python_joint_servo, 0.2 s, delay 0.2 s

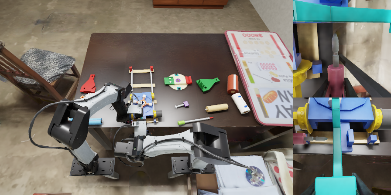R joints 84 93 53 -47 46 77, 150 4 85, 71 -4 -70, 4 -99 10, 30. L joints -27 98 63 -61 20 60, 214 75 66, -24 -27 -93, -97 -3 26, 15. Camera -98 -2 843, 51 -2 -86, -2 -100 2
right.servo_j([1.463, 1.628, 0.925, -0.819, 0.797, 1.351])
right.gripper.move(0.030)
left.servo_j([-0.470, 1.713, 1.108, -1.067, 0.357, 1.051])
left.gripper.move(0.015)

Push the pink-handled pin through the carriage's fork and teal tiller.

right.servo_j([1.470, 1.659, 0.936, -0.843, 0.799, 1.361])
right.gripper.move(0.000)
left.gripper.move(0.000)
